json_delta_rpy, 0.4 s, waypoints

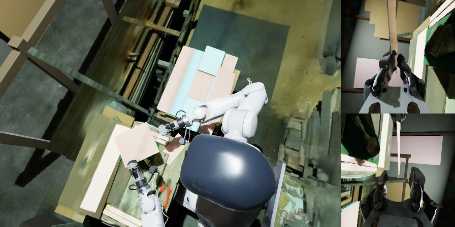R 332 -132 206, 70 70 -17, 13 12 99, 60. L 428 82 165, 73 -69 0, -12 -13 -98, 3. Camera 214 18 1296, 9 -25 -96, -93 -36 0

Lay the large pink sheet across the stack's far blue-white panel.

{"right": {"position": {"x": 16.1, "y": 19.3, "z": -6.5}, "rotation": {"roll": 0.4, "pitch": 0.5, "yaw": -0.5}}, "left": {"position": {"x": -0.6, "y": -0.7, "z": -1.0}, "rotation": {"roll": 0.0, "pitch": 0.1, "yaw": 0.6}, "grip": 0.00}}
